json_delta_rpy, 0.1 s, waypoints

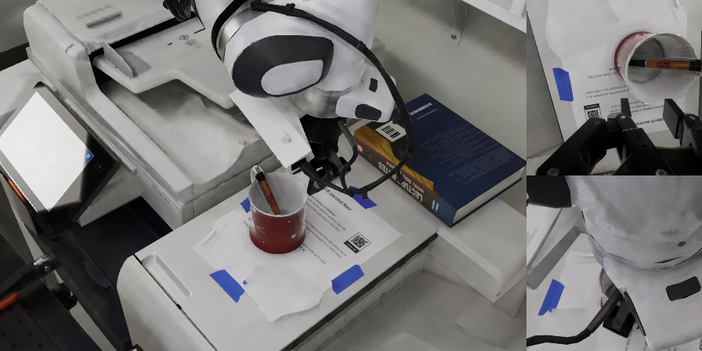R 545 -88 145, 3 12 -99, 24 96 12, 39. Camera 26 -515 832, 50 49 -71, 70 -71 0

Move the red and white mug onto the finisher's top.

{"arm": {"position": {"x": -30.0, "y": -2.1, "z": -43.0}, "rotation": {"roll": -0.8, "pitch": 0.4, "yaw": -0.4}, "grip": 0.45}}
